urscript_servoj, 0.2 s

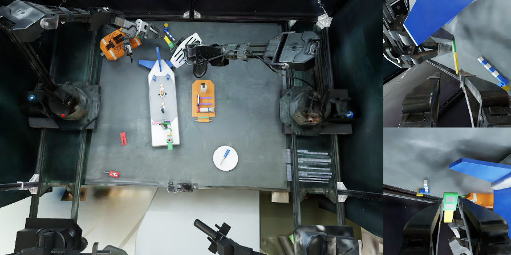R joints -21 32 3 -46 21 -121, 256 70 57, 46 49 -74, -76 65 -4, 19. L joints 61 17 33 -87 51 -115, 287 119 97, -7 -87 -49, 41 43 -80, 23. Camera -248 -16 963, 18 0 -98, 3 -100 0
servoj([-0.3631, 0.5534, 0.0466, -0.8095, 0.3672, -2.1142]) # right
rq_move(179) # right
servoj([1.0666, 0.2995, 0.5779, -1.5099, 0.8934, -2.0156]) # left
rq_move(162) # left

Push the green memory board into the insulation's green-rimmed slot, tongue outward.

servoj([-0.3634, 0.5513, 0.0485, -0.8126, 0.3642, -2.1117]) # right
rq_move(207) # right
servoj([1.0480, 0.3212, 0.5550, -1.5273, 0.8847, -2.0008]) # left
rq_move(163) # left
